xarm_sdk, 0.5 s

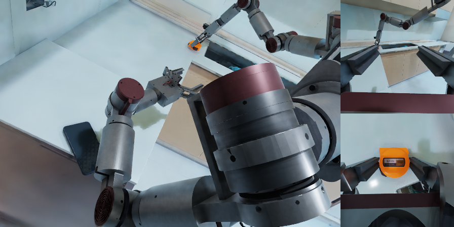R 606 -545 5, 37 2 -93, 8 -100 1, 66. L 318 -28 156, 0 -100 -2, -100 0 2, 81. Camera 42 669 621, 28 -69 -66, -70 -62 35
right.set_servo_cartesian([605.6, -544.6, 4.8, 179.5, -21.5, 4.8])
right.set_gripper_position(676)
left.set_servo_cartesian([317.6, -27.9, 156.1, 142.4, -88.3, -52.4])
left.set_gripper_position(837)

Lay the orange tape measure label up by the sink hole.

right.set_servo_cartesian([604.7, -544.4, 3.2, 179.5, -21.9, 4.8])
right.set_gripper_position(846)
left.set_gripper_position(850)
